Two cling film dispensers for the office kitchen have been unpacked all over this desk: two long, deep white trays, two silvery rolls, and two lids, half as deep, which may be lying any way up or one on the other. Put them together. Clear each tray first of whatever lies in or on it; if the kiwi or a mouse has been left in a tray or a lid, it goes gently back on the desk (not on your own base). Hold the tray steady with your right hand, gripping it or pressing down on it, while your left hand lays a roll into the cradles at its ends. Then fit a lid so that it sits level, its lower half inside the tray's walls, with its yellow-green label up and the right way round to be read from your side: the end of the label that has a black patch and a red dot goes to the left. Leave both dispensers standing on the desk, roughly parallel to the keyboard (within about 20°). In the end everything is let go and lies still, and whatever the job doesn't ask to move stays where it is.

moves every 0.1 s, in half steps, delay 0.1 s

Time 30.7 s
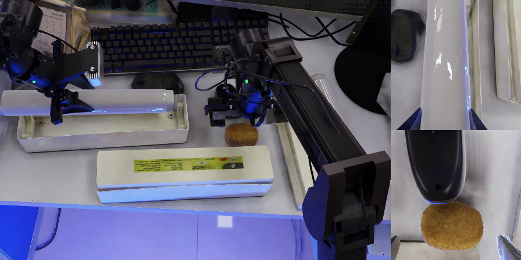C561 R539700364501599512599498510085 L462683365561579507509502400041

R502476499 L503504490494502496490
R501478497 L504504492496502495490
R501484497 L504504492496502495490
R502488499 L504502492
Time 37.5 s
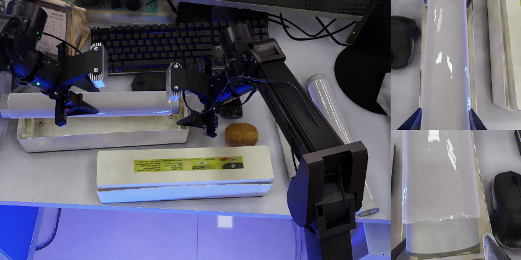C561 R504698367435576504499494600062 L466684364563577505508500400041

R508516499496502495500 L509534507
R511522496495502493500 L503538507
R507520495493502494500 L503534507
R507518497496502495500 L505526509
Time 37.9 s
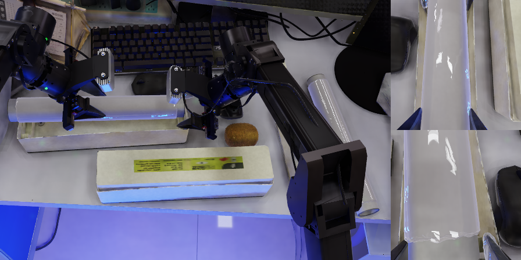C561 R504699367436577504500494600062 L468688364563577504508499400041

R507518497496502495500 L512518508
R509518496496502495500 L515516505
R509518496497502493500 L513516506
R509518496497502493500 L509512507501498502490
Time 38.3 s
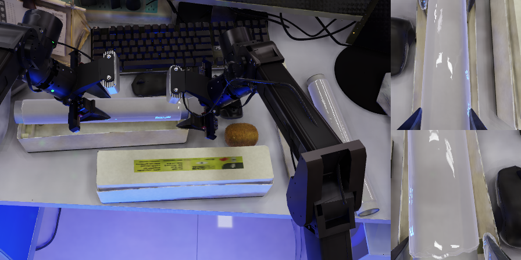C561 R504699367436576504500495600062 L470689365563577504508499400041

R512518498497502493500 L503516507502498499490
R512518498497502493500 L503520507500498496490
R511518496497500493500 L500520504502500493490
R511518496497500493500 L500516504503500490490
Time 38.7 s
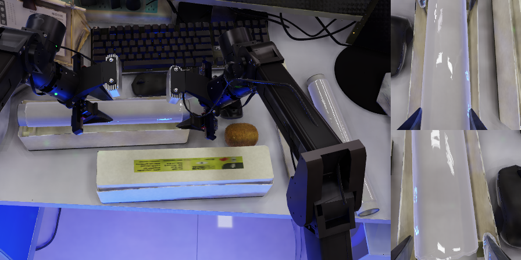C561 R504699367436577504500495600062 L470693365565576504508499400041

R511518496496502491500 L498520505502500495490
R511518496496502491500 L494522507
R511518496495502491500 L494526507
R511518496495502493500 L491532505
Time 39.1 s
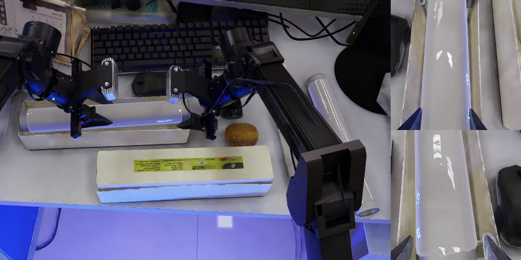C561 R504699367437577504500495600062 L470695365568573505508499400041

R511520496495502493500 L491532504
R511520496495500493500 L490530502
R511520496495500493500 L492526501500498506490
R511520496495502493500 L492526501498498507490
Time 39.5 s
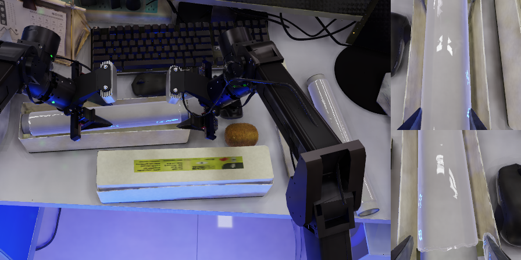C561 R504699367437577504500495600062 L470697365569572505508500400041

R511520496495502493500 L493526503498498507514
R511520496495502493500 L492524501498498507513
R511522496495502493500 L492522501498498507510
R513522495495502493500 L492518501498498507500
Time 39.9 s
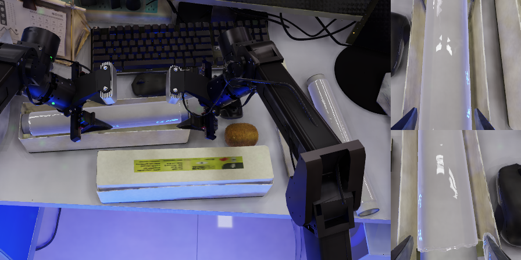C561 R504699367437577504500495600062 L470698365569572505508500400052

R513522495495502491500 L490508502498498507500
R513522495496502491500 L487498500498498507500
R507510497499500496500 L482480496498498507500
R503500501501500502500 L478464491498498507500
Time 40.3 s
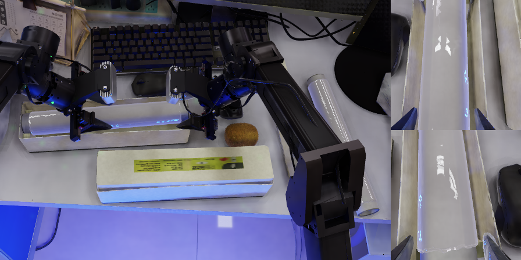C561 R504699367436577504500496600062 L470696365569572505507499400052

R499480503503498503500 L474450488500498506500
R495458504505498507500 L477448483500498506500
R495452504504498505500 L484474487498500505500
R497460499 L490498495498500505500
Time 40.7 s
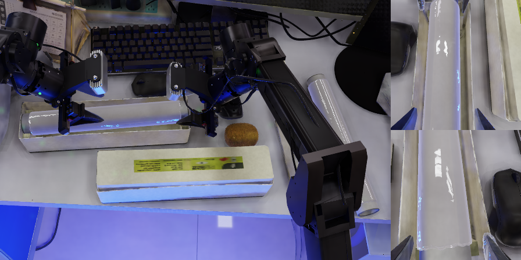C561 R504694368435576505500493600062 L466685362569573506508501400052

R498470494 L493512498498498505500
R498480494 L494514500
R499482496 L494514502
R499486496 L495510504
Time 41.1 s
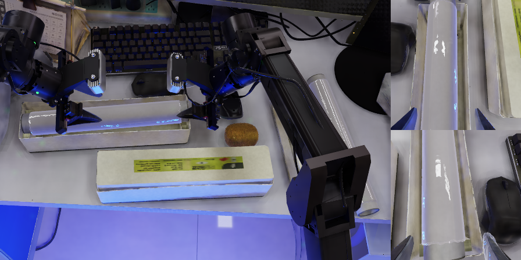C561 R504689368435576506500492600062 L466685362568573505508500400052

R499488496 L494510502
R497488497 L494510502
R497494497 L494510502
R499500496 L494510502
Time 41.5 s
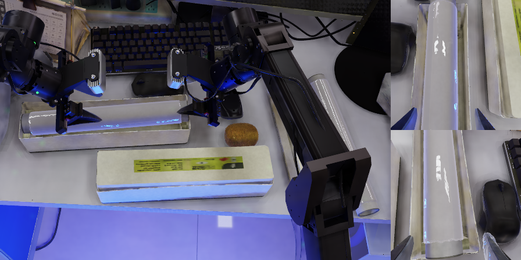C561 R504686368435576506500492600062 L466685362568573505508500400052

R499502496 L494510502
R497502497 L494510502
R497502497 L495510504
R499502496 L494510502
L494510502
L495510504
L495508504
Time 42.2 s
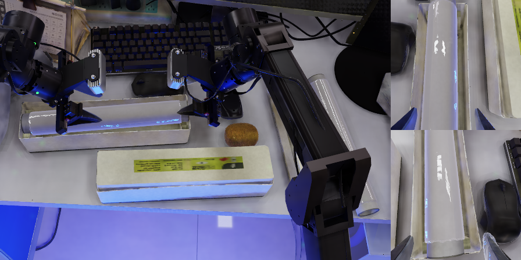C561 R504687368435576505500493600062 L466685362568573505508500400052

L494508502
L494508502
L494508502
L494508502
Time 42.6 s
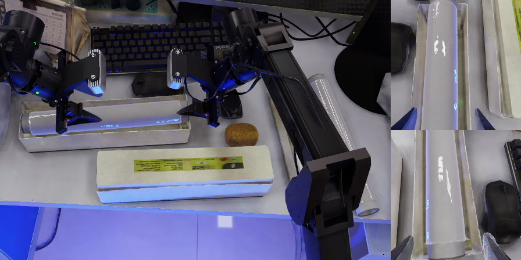C561 R504687368435575505499493600062 L466685362568573505508500400052

L494508502
R507520502500502500500 L511518511499500503500
R513540501499504498500 L527526520499500498500
R510544505 L534542522499500496500
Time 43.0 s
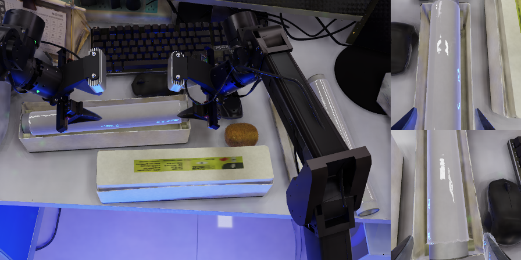C561 R505692367435576503500496600062 L467687364568573506508501400052

R504532509 L536552516498500494500
R501524508506500498500 L528548513
R500522506 L520546508
R504522505502502495500 L515536505
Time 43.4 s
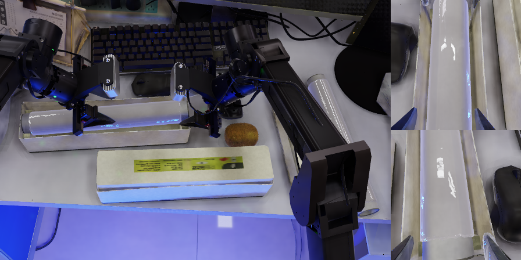C561 R506698367435576504500495600062 L472695366569572506508501400052

R509522501502502493500 L510528503
R511520500498502490500 L507518502
R515524499498504488500 L504512500
R515522499498504488500 L504510500498500501476
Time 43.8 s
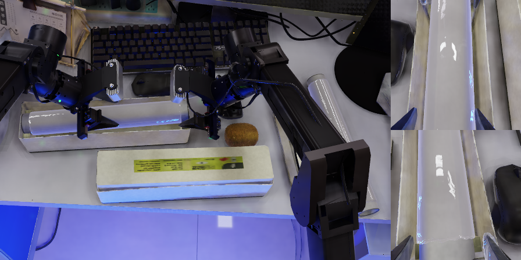C561 R505699368434575505501494600062 L473697367570571506508500400052

R515522499498502488500 L504510500500500500476
R514520497498502488500 L503510501500500500486
R514520497498502488500 L503510501500500500488
R512522498498502488500 L503510501498500501488
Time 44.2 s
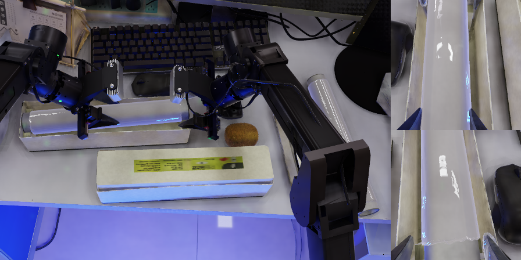C561 R505699368435575505501494600062 L473697366570571506508500400041

R514522497496502489500 L501510502498500501488
R515522499496502489500 L500506500498500505490
R514524497496502489500 L497504499499500509490
R514524497498502488500 L495504498499498513490
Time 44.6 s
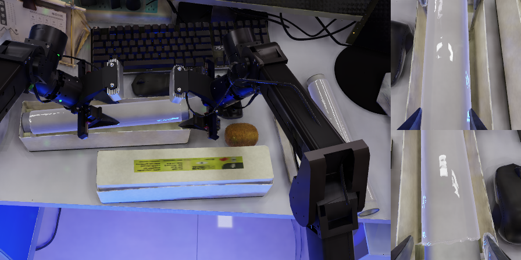C561 R505699368435576505501494600062 L473697366570572505508500400041

R514524497498502488500 L491508499499498513490
R514524497498502488500 L493514498499498513490
R516524496496502489500 L494520500499500513490
R516524496498502488500 L499522503499500509490
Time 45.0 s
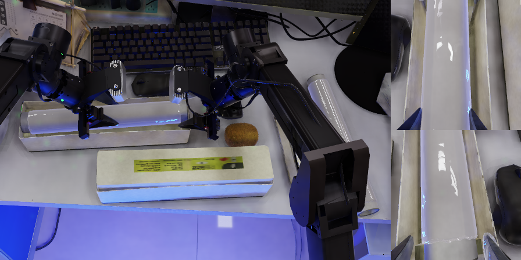C561 R505699367434575504500495600062 L473698366565576505508500400041

R514524497498502488500 L501524502
R516524496497502486500 L505522502
R516524496497502486500 L508522504499500498490
R516526496497502486500 L506518504500500496490
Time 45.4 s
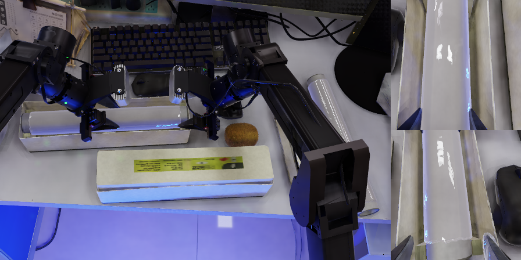C561 R505699367434575504500495600062 L473700366563578505508500400041

R516526496495502487500 L506518504
R516526496495502487500 L506516504501498497490
R516526496495502487500 L506516504
R516526496498502488500 L504516505500498500514
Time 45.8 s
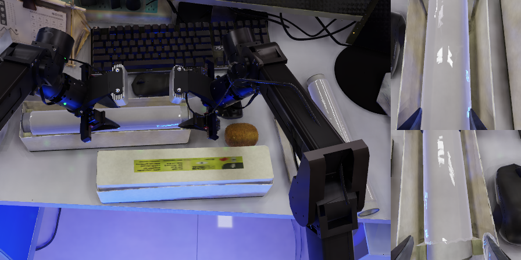C561 R505699367435576504500495600062 L473700366565575505508500400041

R516526496498502488500 L504516505498498501512
R516526496497502486500 L503514503498500501508
R516526496497502486500 L500510500
R515520499498502488500 L495500498
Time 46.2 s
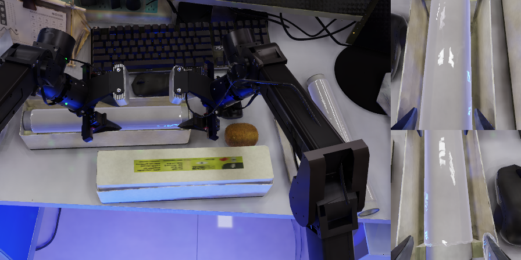C561 R505699367434575504500495600062 L474701367566575505508500400052

R511514500499502492500 L492492496
R505492502500502496500 L489472493
R502472506504500499500 L484454491
R501446504 L480440486
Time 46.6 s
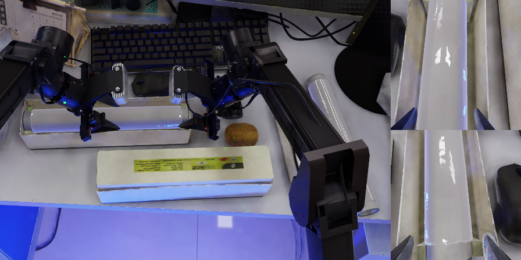C561 R505697368435576505500494600062 L473696365566575504508499400052

R502430499 L480438482
R502456495 L488464485
R502490495 L495486493
R503506497
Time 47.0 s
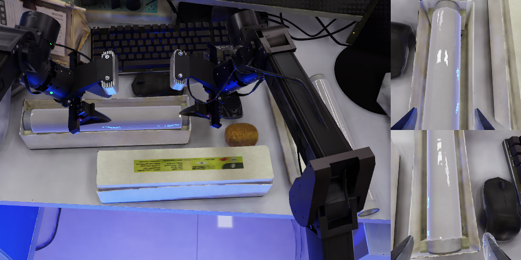C561 R505688368435576505500493600062 L470688363565576505508499400052

hold
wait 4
L501504497
hold
hold
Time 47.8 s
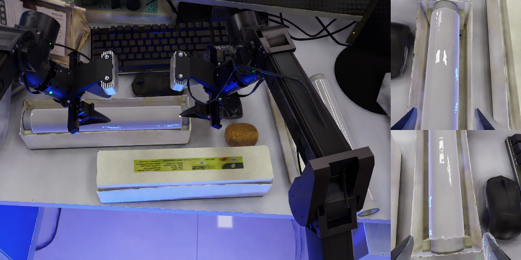C561 R505688368435576505500493600062 L470688363565576505508499400052

hold
hold
hold
hold
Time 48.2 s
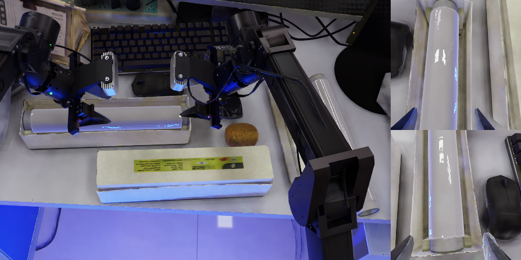C561 R506688368435576505500493600062 L470688363565576504508499400052

hold
R520498503494516496500 L509482496515500507500
R541496508491530493500 L520468490529502515500
R557490511490540491500 L526458488541502519508
R559482514490542491500 L526462488543500518508
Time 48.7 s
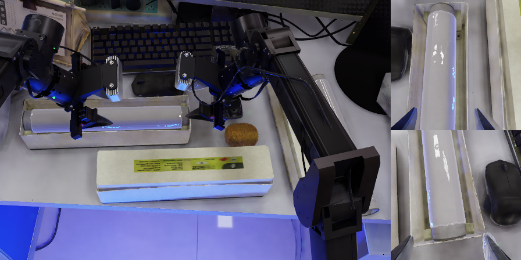C561 R512689369440579510514499599062 L473684360561578513505513401055

R555486511490542491500 L519474489541498519507
R554492508488542492500 L519476489541498519500
R554492508490542491500 L520478486543498518506
R557490509490542491500 L520480484545500517505
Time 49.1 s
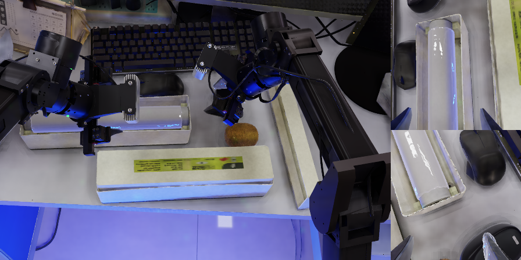C561 R523689371449584518539504592062 L478680354553579532501537407064

R556490507490542491500 L520480484546498519506
R557492504490542491500 L520480484546498519500
R556494502490544491495 L520480484545498517506
R558494502492544490495 L517480483545498517500
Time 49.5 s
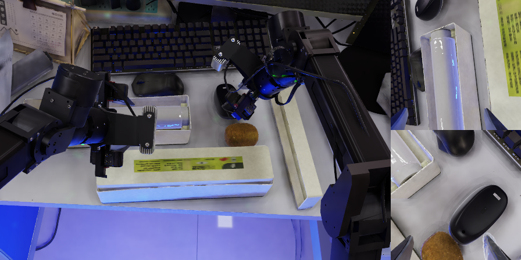C561 R532688372459588523559506581061 L482678349547574548494557418070

R558492502493544492500 L519478482545498517506
R559492504493542492500 L519476482544496515500
R558494502493542492500 L518476480546496515506
R557496498492544490500 L518476478546496515500
